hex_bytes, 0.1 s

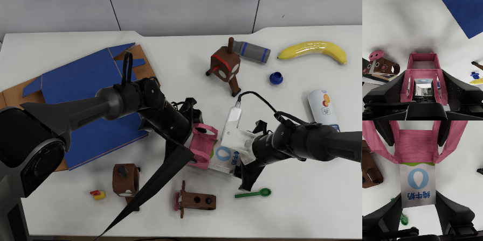R 94 806 241, -35 93 12, 31 0 95, 61. L -7 780 274, 48 87 -16, 31 1 95, 74. Camera 851, -5 92 40, 100 5 0

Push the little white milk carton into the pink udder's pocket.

82F7FD815800800800C9F800800800800800800ABB
